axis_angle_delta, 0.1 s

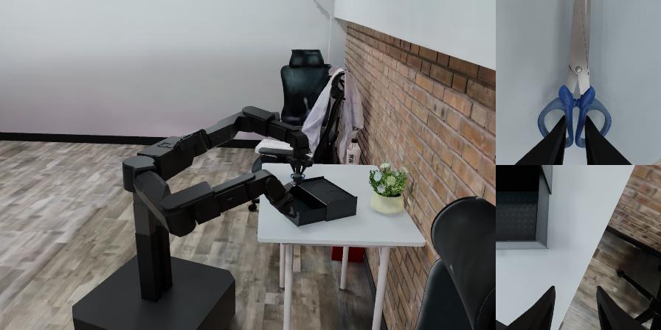R 690 -118 103, 40 41 -82, 72 -69 1, 42. L 555 424 30, 0 -1 -100, -68 -74 1, 19. Base. Camera 1093 -1460 790, -37 87 -34, 92 39 0

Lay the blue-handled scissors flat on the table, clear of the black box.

right position: 0.0 0.0 0.0; gripper: 4.2
left position: 0.2 0.1 -0.2; rotation: -0.05 -0.99 -0.14 0.7; gripper: 0.7
